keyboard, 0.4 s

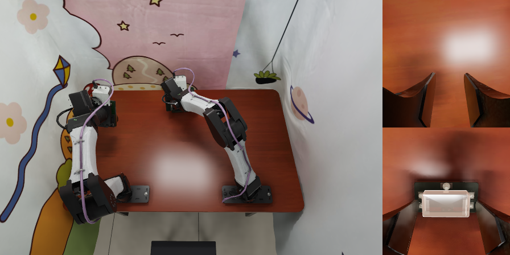R -68 936 601, -2 78 63, 100 -2 6, 82. L -347 808 462, 9 71 69, 99 1 -13, 40. Camera 970, -2 89 46, 100 2 0

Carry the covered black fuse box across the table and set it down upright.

R> d1 r7 s1 i1 L> d40 f6 w21 k4 e10 j1 z15
